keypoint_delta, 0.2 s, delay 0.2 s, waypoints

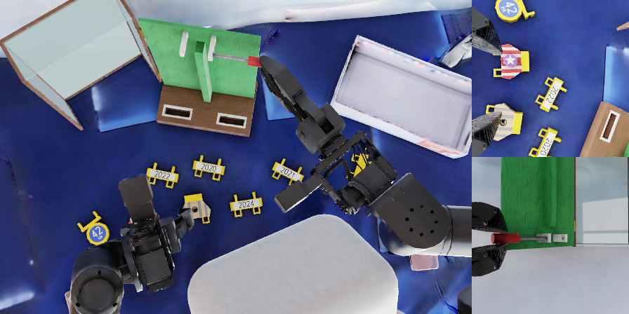R 47 811 308, -62 1 78, -1 -100 0, 15. L -157 1074 78, -10 93 35, 96 0 27, 80. Camera 1132, 0 98 19, 100 0 0

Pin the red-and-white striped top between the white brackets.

R500501500501486500502510499 L466501486495498511489498497
